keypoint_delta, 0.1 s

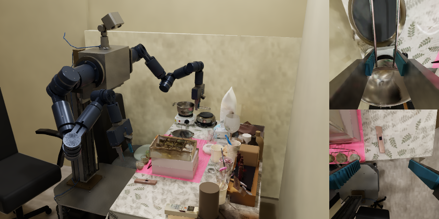R -184 747 1404, 24 97 -8, -34 1 -94, 92. L 233 773 2161, -2 100 0, -41 -1 -91, 32. Camera 900, 0 34 94, 100 0 0

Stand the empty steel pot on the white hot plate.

R500500500 L500502500494500487506500513
